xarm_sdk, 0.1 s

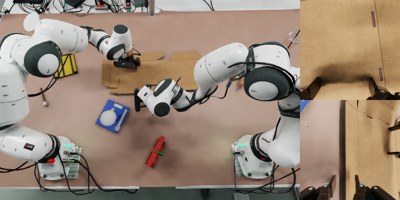R 324 48 28, 55 24 -80, 82 3 57, 40. L 526 161 -2, -1 0 -100, 14 99 0, 89. Camera -91 14 1037, 34 1 -94, 0 -100 -1
right.set_servo_cartesian([324.3, 48.4, 28.2, 144.4, -10.4, 99.3])
right.set_gripper_position(377)
left.set_servo_cartesian([526.2, 160.9, -2.1, 180.0, -0.5, 172.2])
left.set_gripper_position(850)

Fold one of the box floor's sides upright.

right.set_servo_cartesian([334.9, 47.2, 29.1, 144.2, -10.2, 99.2])
right.set_gripper_position(379)
left.set_servo_cartesian([525.6, 162.9, -8.2, 180.0, -0.5, 172.4])
